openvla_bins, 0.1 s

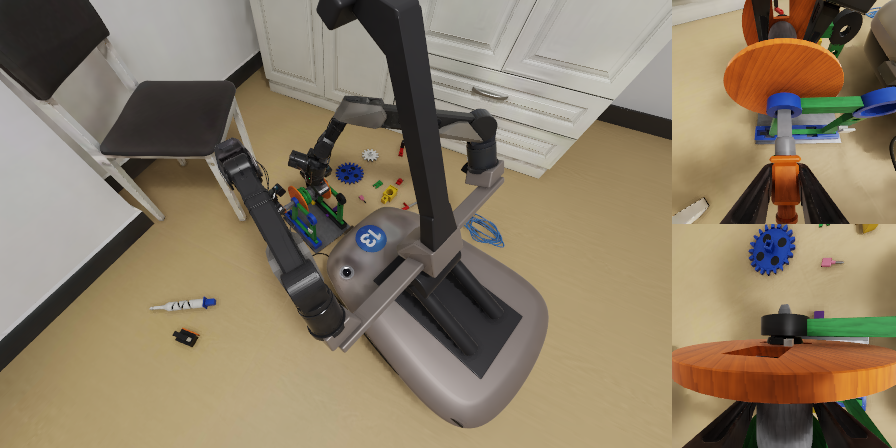R -93 -132 1116, -19 36 91, 64 75 -17, 46. L -207 -50 1059, 28 29 92, 65 64 -40, 22. Camera 1061, 0 -53 -85

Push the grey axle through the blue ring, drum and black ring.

128 128 128 127 127 128 0 130 126 129 128 128 128 47
